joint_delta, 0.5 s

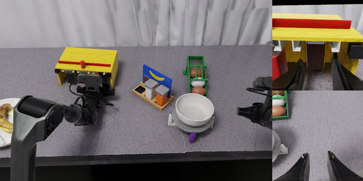R joints -25 45 -50 15 54 -18, 232 -351 185, 73 -14 -66, -18 -98 0, 24. L joints -22 119 -60 -18 -51 10, 526 141 45, 99 -12 -9, -12 -99 0, 42. Camera -251 0 726, 72 0 -69, 0 -100 0

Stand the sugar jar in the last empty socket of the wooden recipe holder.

R500500500500500500501 L519535424510549504499
